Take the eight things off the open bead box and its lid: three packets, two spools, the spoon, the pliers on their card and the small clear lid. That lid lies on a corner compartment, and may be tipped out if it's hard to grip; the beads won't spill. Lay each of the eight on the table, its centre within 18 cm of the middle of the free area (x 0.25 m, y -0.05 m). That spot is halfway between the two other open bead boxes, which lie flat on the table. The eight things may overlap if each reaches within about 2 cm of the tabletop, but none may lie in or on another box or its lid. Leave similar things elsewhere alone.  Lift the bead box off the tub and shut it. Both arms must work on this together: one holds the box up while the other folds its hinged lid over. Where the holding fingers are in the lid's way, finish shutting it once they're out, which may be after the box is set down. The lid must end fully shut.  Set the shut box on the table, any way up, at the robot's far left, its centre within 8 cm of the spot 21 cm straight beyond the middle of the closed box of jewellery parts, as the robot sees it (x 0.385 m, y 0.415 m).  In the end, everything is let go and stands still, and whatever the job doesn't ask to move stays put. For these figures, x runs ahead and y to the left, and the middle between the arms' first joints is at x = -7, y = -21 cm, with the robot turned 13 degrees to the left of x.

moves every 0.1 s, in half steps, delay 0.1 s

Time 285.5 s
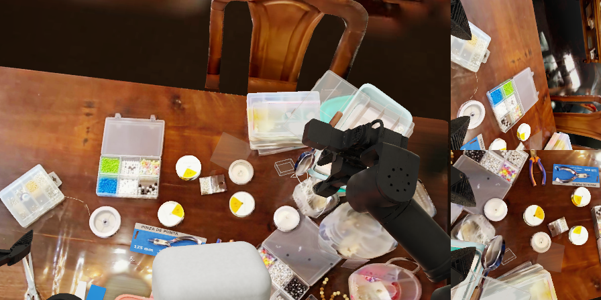C569 R553833362467594507523501597053e606787286 L389838339539559571588499453092e411817227

R577438567500498491500
R571442567499498494500
R543466542
R514490516e501478508
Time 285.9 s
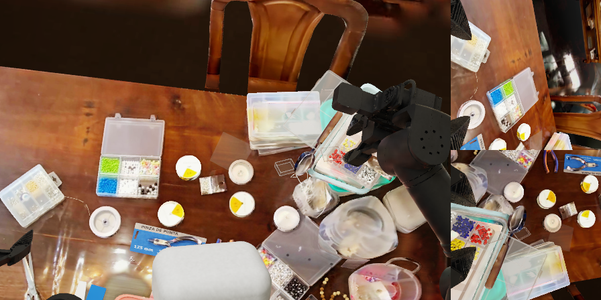C569 R567822374471595507522500598053e607777292 L389838339539559571588499453092e411817227

Re503486503
hold
hold
hold
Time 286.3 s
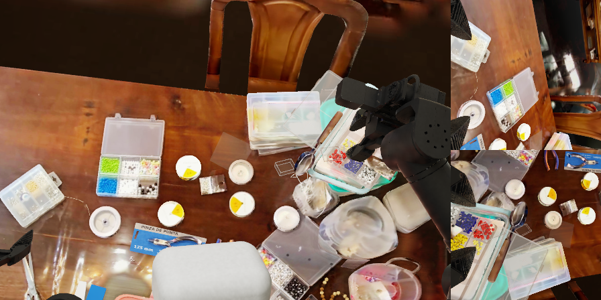C569 R568821375471595507522500598053e608774293 L389838339539559571588499453092e411817227

hold
hold
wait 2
R502504505504494494500e501498502
R511520521514480477500e498496505
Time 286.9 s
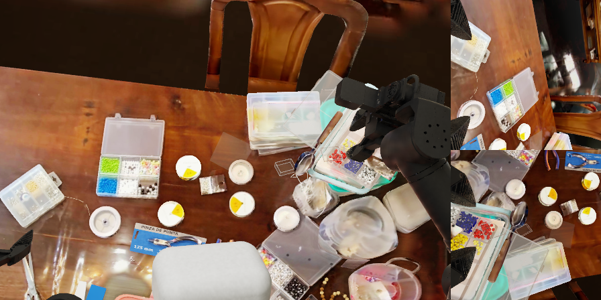C569 R568821376472596507521499598053e608774293 L389838339539559571588499453092e411817227

R515534539526462454500e497494508
R506542548533444440500e496492511
R488544547535428435500e496490511
R469546538532420434500e497488508
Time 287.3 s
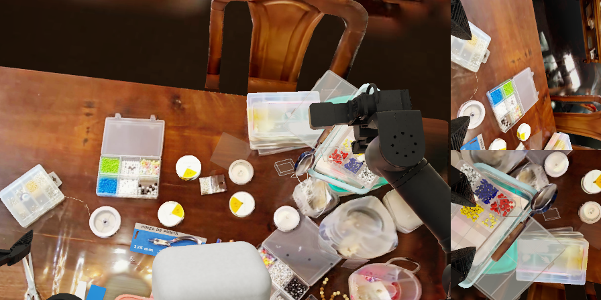C569 R571828385502597524485477596053e607773294 L389838339539559571588499453092e411817227

R455548522525418439500e497488508
R447550504517422449500e498490505
R454544490507438462500e500492504
R470530487503464477500e499494503
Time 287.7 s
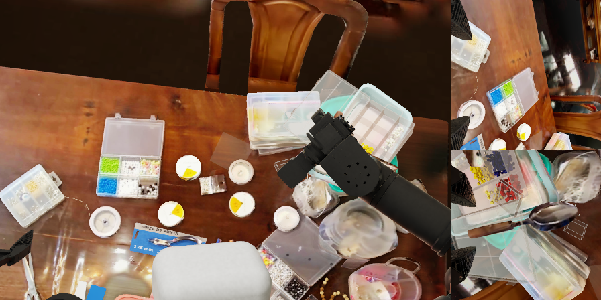C569 R562837389520586547427480566053e607771295 L389838339539559571588499453092e411817227

R487512495502486490500e499498503
R493502499
R496498500
R496498500
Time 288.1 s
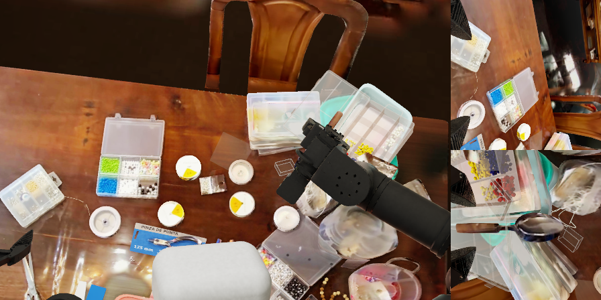C569 R560840388521584551419485557053e606770296 L389838339539559571588499453092e411817227

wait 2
R491506495492500491474
R488512492485502480474
R489516500490502487481
R499520507498502495493
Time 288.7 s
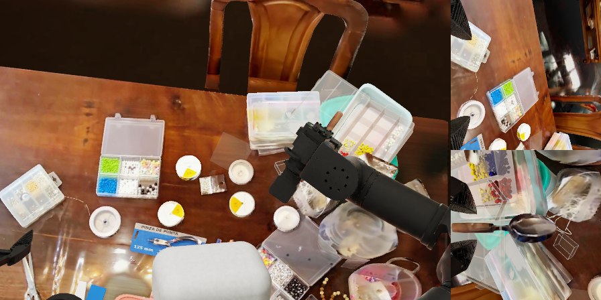C569 R558841387527585545419495558031e603771300 L389838339539559571588499453092e411817227

R510522507
R507526506
R506518504
R502508499
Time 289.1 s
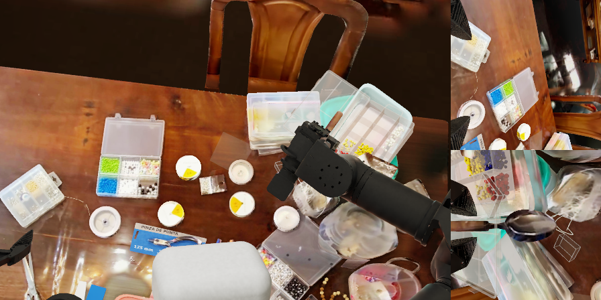C569 R559844389529584545419497559028e601772302 L389838339539559571588499453092e411817227

R499504498498500501473
R499504498498500501473
R500502500500500500482
R500502500500500500488
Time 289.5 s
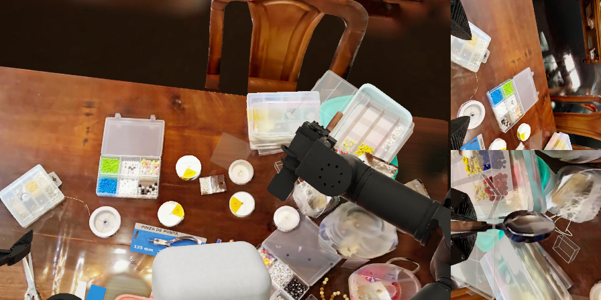C569 R559845389529585545419497559013e601772302 L389838339539559571588499453092e411817227

R500502500500500500488
R500502500500500500488
R498482496
R495464493
R483438490500490500490
R470422487500482500490
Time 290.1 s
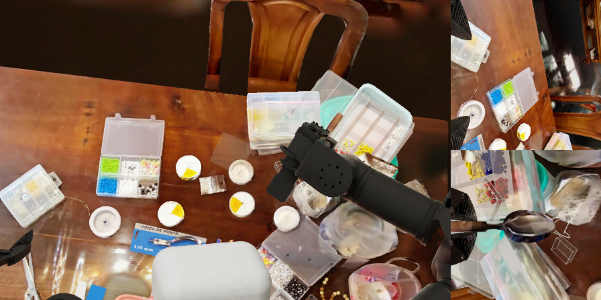C569 R558842387529585544418498558013e601770302 L389838339539559571588499453092e411817227

R464414483500478500490
R460414478502476499490
R476442491503486501490
R492474501
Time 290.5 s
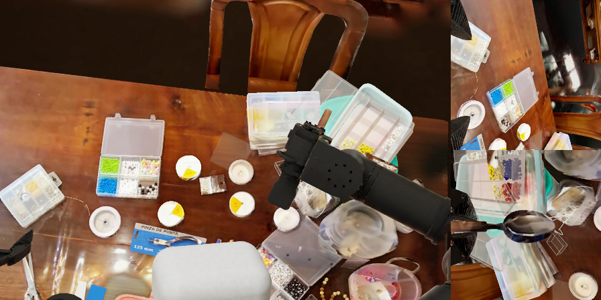C569 R551828382523586546411499545013e604764301 L389838339539559571588499453092e411817227

R502490504
R502492504
R502492504
R502492504
R499494503
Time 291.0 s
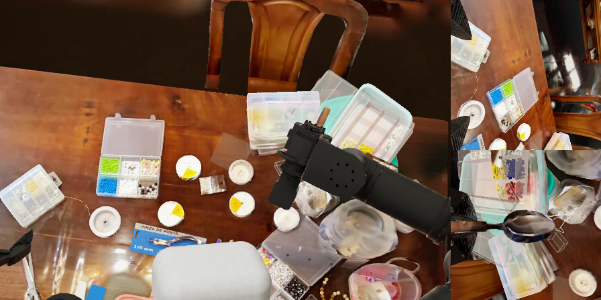C569 R551827382522586547410499544013e604763300 L389838339539559571588499453092e411817227

hold
hold
hold
R477514502501490497490e492506508
R412554499500464496490e471522528
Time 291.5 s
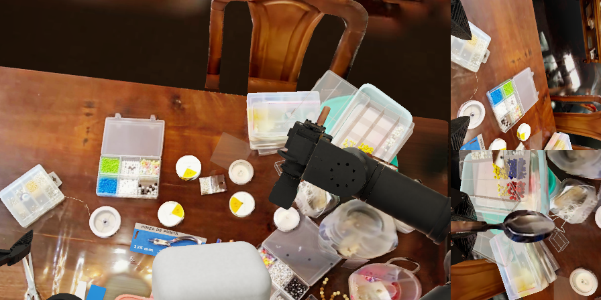C569 R550826383521585548410499543013e603764301 L389838339539559571588499453092e411817227

R329612474497430493490e441544550
R264664425492404491490e411566561
R230690358487386490490e389580560
R341624391489432494490e429552531
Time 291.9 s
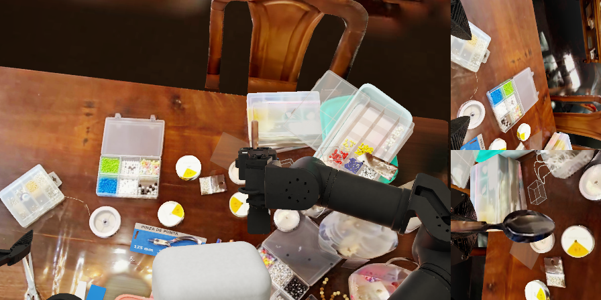C569 R511848375496585553401503488013e591772310 L389838339539559571588499453092e411817227

R356618356487430495490e425552522
R323636300486400493490e394564522
R379606328484432494490e422552512
R424580352489446494490e434542503
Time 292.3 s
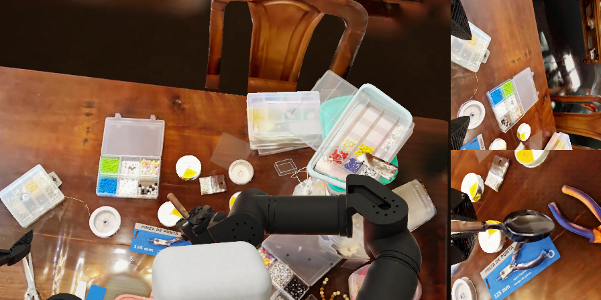C569 R476872343472589535425502434013e572784316 L389838339539559571588499453092e411817227

R425578343490436493490e426540502
R443566350486448493490e436536498
R486530443496480495490e477514497
R502512490
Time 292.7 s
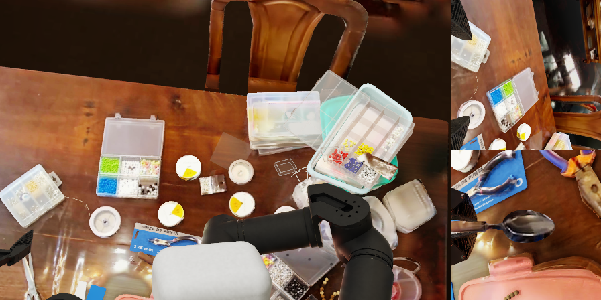C569 R463883318465592519452500412013e560790317 L389838339539559571588499453092e411817227

R506508493
R506508493
R504508494
R504508494
R503504497
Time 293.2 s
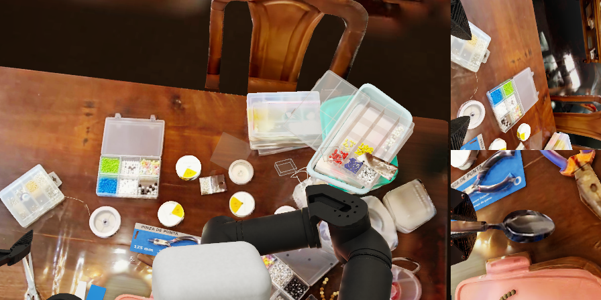C569 R464884318465592519453500412013e560791317 L389838339539559571588499453092e411817227

R501502497
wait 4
R500512500
R502522499
R502528499
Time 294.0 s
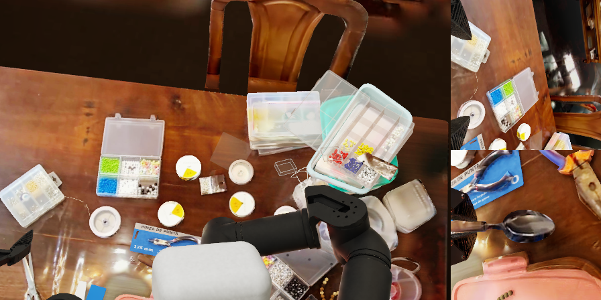C569 R464886318466592519453500412013e559791316 L389838339539559571588499453092e411817227

R499528498
R499516498500500500514e503520488
R501506497498500501512e506516489
R500500500498502501510
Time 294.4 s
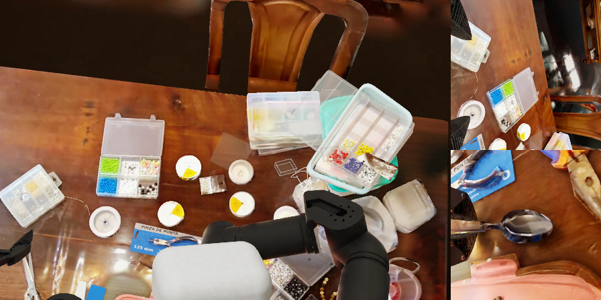C569 R464890317466592518454500411018e559794315 L389838339539559571588499453092e411817227

R497494508
R496494506
R495494504
R497496503
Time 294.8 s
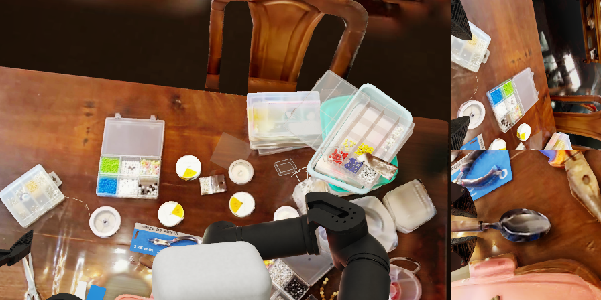C569 R464890317466592518453500412024e560795314 L389838339539559571588499453092e411817227

R503464507
R507432512
R525418546500514500540
R545424568497526497540
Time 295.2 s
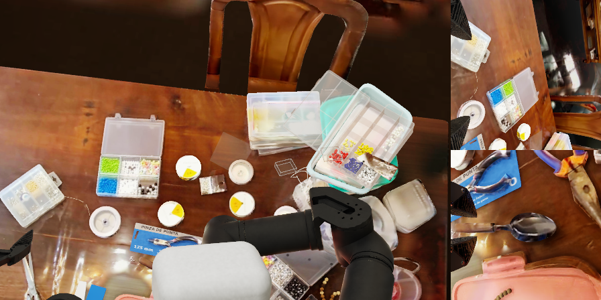C569 R466882318467593518451499413029e562791316 L389838339539559571588499453092e411817227

R558430582496528495531
R557432584497526497513
R559434585497528497500e541460504
R562434586496528495500
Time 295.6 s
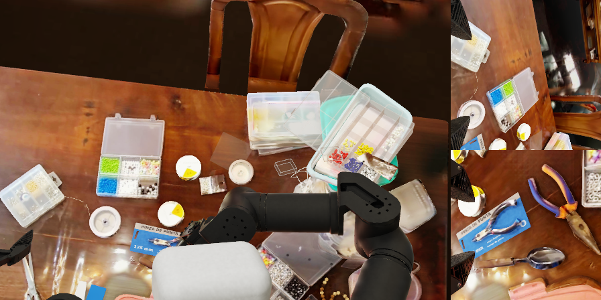C569 R477869332473594519435497424064e570782318 L389838339539559571588499453092e411817227

R559434585496528495500
R558432588498528496500
R559434585497528497500
R561434585496530495500
